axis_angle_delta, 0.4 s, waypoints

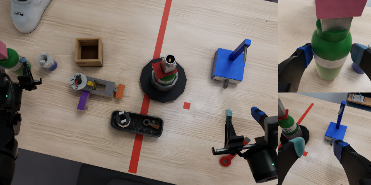R 245 -188 211, 83 30 -47, 33 -94 0, 47. L 288 388 90, 90 29 -32, 30 -95 -2, 54. Camera 128 11 821, 19 4 -98, 19 -98 0

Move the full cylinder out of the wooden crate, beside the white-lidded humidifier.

right position: 0.0 0.0 0.0; rotation: 0.65 -0.43 -0.62 0.1; gripper: 4.7
left position: -0.2 0.4 -1.6; rotation: -0.17 0.53 0.83 1.0; gripper: 7.2
